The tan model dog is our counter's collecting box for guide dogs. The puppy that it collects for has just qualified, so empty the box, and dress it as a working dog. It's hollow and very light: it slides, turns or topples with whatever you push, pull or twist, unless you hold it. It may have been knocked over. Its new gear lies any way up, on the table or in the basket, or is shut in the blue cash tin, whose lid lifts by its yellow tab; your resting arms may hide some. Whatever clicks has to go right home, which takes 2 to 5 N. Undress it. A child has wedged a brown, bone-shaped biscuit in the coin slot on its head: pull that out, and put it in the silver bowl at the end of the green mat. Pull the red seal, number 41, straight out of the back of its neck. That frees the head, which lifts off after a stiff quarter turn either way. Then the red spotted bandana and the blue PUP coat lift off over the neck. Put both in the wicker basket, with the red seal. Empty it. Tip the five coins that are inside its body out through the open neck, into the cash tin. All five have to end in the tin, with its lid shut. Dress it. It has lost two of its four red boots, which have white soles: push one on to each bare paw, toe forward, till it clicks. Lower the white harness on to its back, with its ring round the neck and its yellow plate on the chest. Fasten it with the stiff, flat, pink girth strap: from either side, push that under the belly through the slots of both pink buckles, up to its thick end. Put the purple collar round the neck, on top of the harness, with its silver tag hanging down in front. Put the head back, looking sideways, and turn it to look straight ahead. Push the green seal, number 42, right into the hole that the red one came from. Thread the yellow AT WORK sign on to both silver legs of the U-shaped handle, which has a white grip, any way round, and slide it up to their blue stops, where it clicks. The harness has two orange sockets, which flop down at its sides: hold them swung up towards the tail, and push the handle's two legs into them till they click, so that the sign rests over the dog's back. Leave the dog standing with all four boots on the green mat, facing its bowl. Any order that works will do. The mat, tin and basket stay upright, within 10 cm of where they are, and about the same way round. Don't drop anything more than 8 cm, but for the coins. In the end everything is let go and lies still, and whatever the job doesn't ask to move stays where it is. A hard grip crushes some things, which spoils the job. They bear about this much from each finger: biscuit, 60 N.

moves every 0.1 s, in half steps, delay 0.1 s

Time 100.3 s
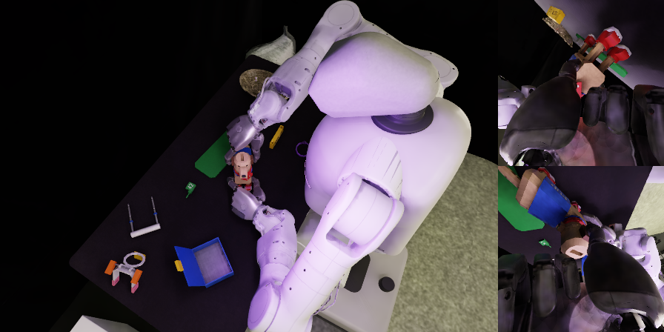C560 R497721388501600498600499509069e570647457 L497744378496549587400500495055e519687265

hold
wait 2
R498500501499486503490 L497500499500516500490
R497500502499470503490 L493500500500532500490
R494500501501462502490 L490500499498542501490
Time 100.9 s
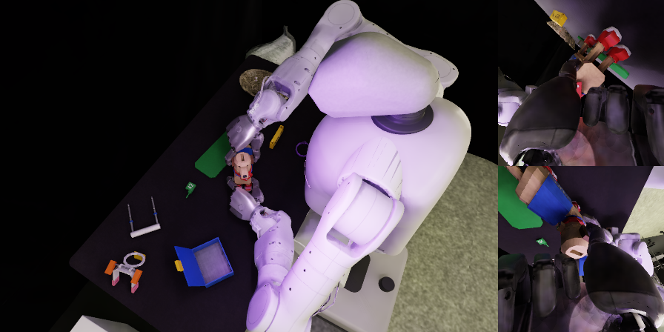C560 R497721388501600497598500520069e569646457 L496744378507549587400500507055e517685265

R494500501502458503490 L488500500498546501490e491482493
R493500500500456504490 L489498502500546500490e489490502
R493500500499456503490 L490500503502546499490
R493498500501456502490 L491498505500546500490
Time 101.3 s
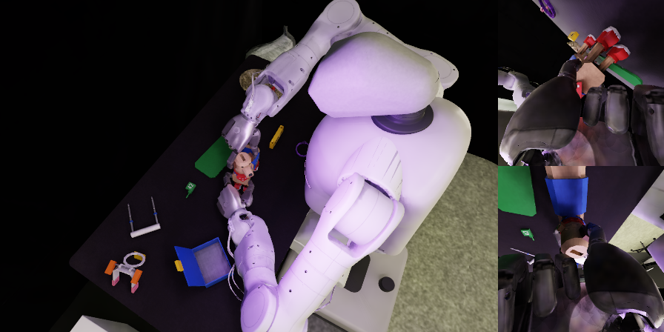C560 R495721388500600497586501551069e567644455 L494744378536549579409500542055e514682265

R495498499502456503490 L491498505500546500490
R495500499502464503490 L491500505500538500490
R495500499501472502490 L494500506500530500490
R497500499501486502490 L499500503500516500490
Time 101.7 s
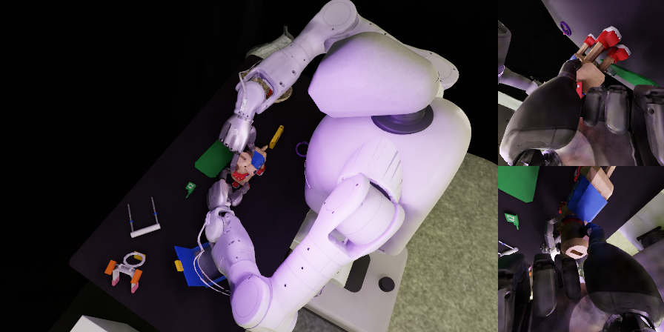C560 R494721387499600498568502573069e564642452 L492744379557550565425500566055e510682270

hold
hold
hold
R498488501
R498476501
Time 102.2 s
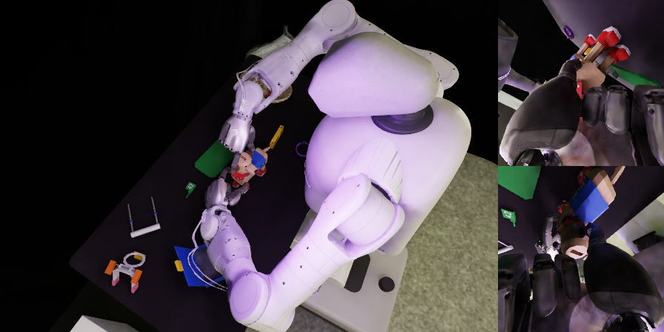C560 R494720387499600498567502574069e564642452 L492744379558550564426500567055e509683271

R498468501
R500464500
R500478500
R502496499e498488497
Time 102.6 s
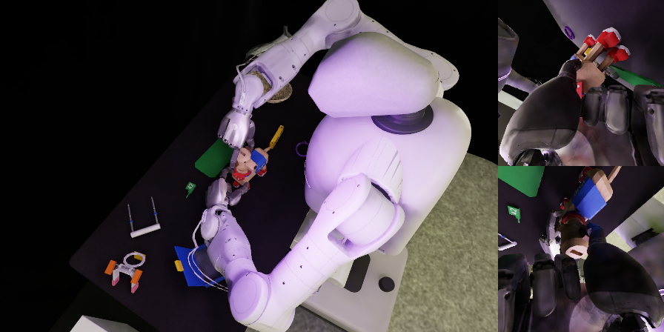C560 R494714387498600498567503574069e565639452 L492744379559550564426500568055e509683271

Re498490497
hold
hold
hold
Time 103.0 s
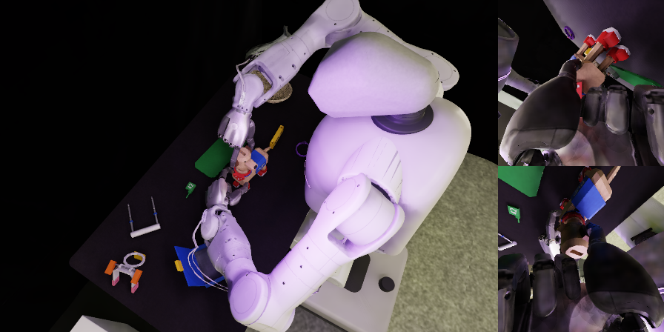C560 R494714387498600498567502574069e566637453 L492744379559550564426500567055e509683271

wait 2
R513496513500504500490
R524492528500508500490
R536492553500514500490
R550494568500518500490
R558498582502522499490
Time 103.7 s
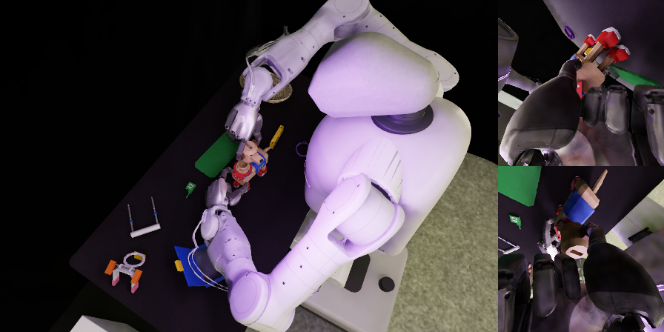C560 R502713397498600498574502568069e576635459 L492744379559550564426500567055e509683271

R566504591501526497490e593484547
R569512592499526498490
R568514590500526500490
R566522591500526500490
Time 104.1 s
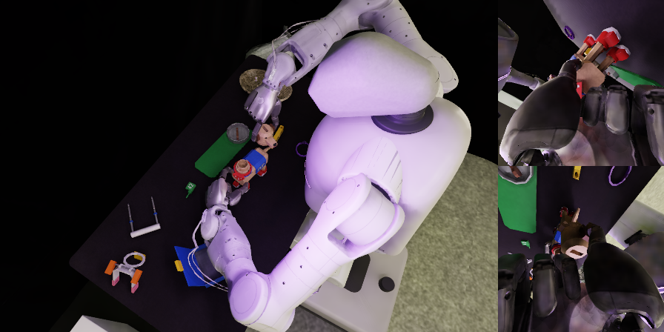C560 R517715416500600499585501552069e596634468 L492744379559550564426500567055e509683271

R566528591500524500490
R566532587500524500490
R565538585500524500490
R562544584500524500490
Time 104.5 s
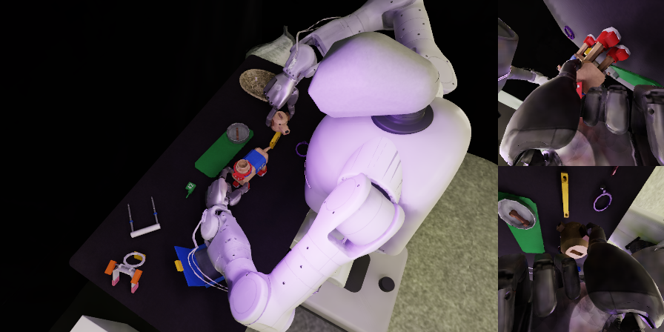C560 R532722436500600499593501536069e617638472 L492744379559550564426500567055e509683271

R563546581500524500490
R564552580500524500490
R561556578499522498490
R559558574499520498490
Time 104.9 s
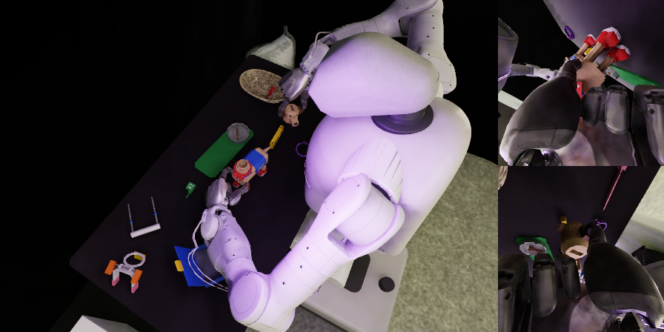C560 R545733454500600499598500519069e632644471 L492744379559550564426500567055e509683271

R557560571502520499490
R546552557502516499490
R536542544500512500490
R526532531500508500490
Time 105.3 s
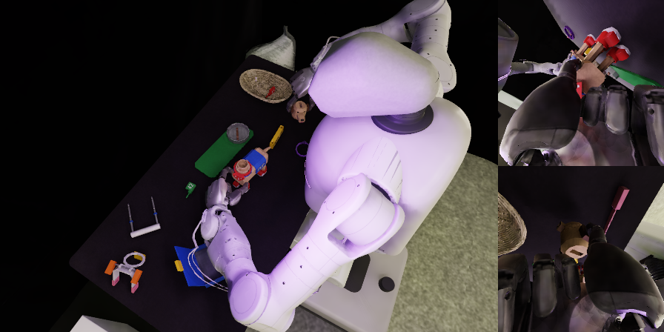C560 R555745466500600500600500507069e638647469 L492744379559550564426500567055e509683271

R519526524500506500490
R507514512
R502504503
hold
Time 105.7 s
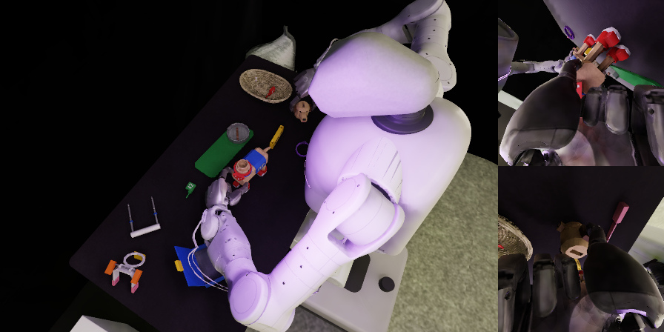C560 R557748469500600500600500504069e637647469 L492744379559550564426500567055e509683271

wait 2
R500508500
R498518501
R498520501
R501516502
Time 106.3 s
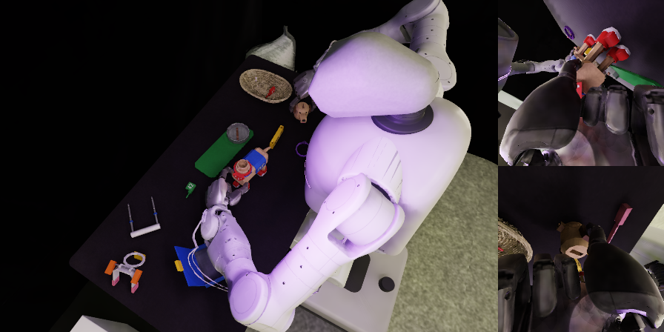C560 R557751470500600500600500504069e635648470 L492744379559550564426500567055e509683271

R500512500
R498510501
R498506501
hold
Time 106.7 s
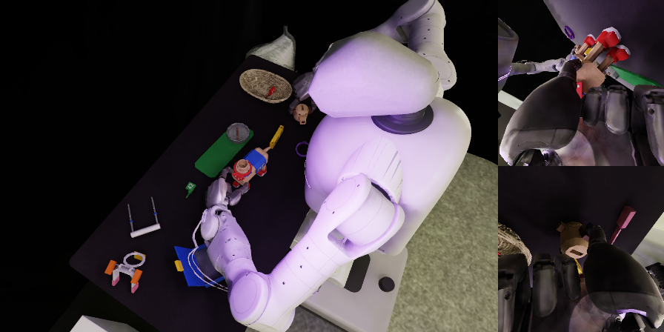C560 R557753470500600500600500504069e633648470 L492744379559550564426500567055e509683271

hold
hold
R500500500500502500521
R500500500500502500521
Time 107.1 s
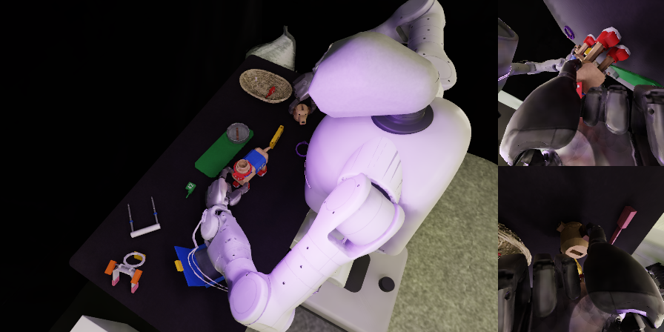C560 R557753470500600500600500504071e634648470 L492744379559550564426500567055e509682271

R500492500499500498513 L500480504
R500482500 L501460506500498500490
R500474500 L503456517501486502490
R502472499 L506460529499478503490
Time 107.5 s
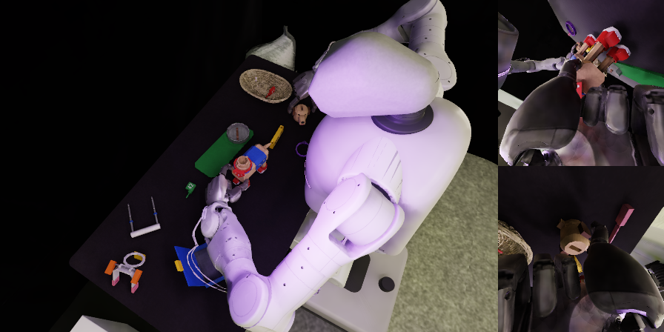C560 R557750470501600499600499504084e636647470 L493737381555550567423499564055e510681270

R500472500 L507486531500476500490
R500474500 L505510527500474500490
R500478500 L508524521500480500490
R500482500 L505530513502486499490
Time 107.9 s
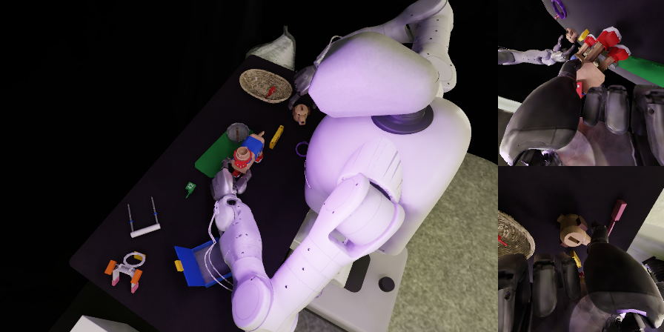C560 R557744470501600499600499504084e640647468 L493738387542550576413499549055e511682269

R500490500 L504518507501494497490
L504504502
hold
hold
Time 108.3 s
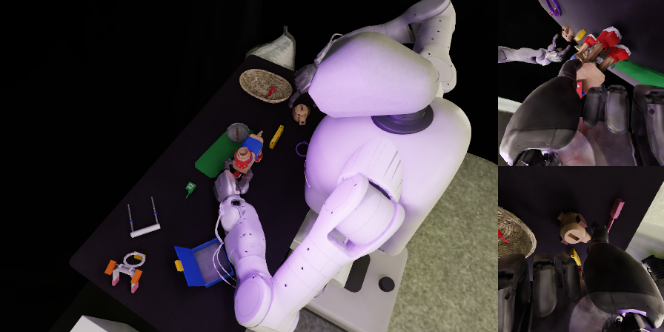C560 R557743470501600499600499504084e641647468 L494740388540549577411500546055e512684270

L500510500
L498520501
L501518502
L503512501
L503506501
